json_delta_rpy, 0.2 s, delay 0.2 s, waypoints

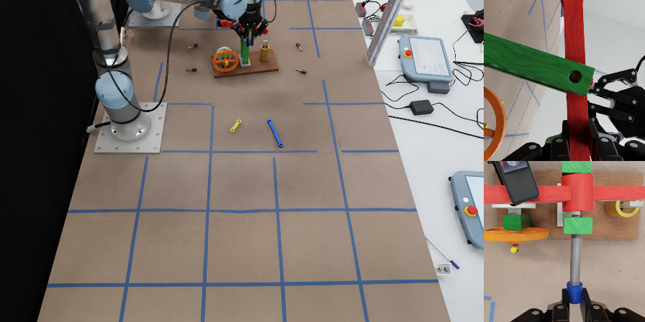R 464 -112 200, 0 -4 -100, 99 16 -1, 15. L 401 -15 211, 47 -88 -9, 33 7 94, 20. Camera 426 -1138 1018, 0 51 -86, 100 -1 0

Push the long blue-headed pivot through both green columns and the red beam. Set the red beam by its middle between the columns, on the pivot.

{"right": {"position": {"x": 0.0, "y": -2.0, "z": 0.0}, "rotation": {"roll": 0.4, "pitch": -0.3, "yaw": 0.2}, "grip": 0.00}, "left": {"rotation": {"roll": -1.3, "pitch": -0.1, "yaw": -0.9}, "grip": 0.00}}
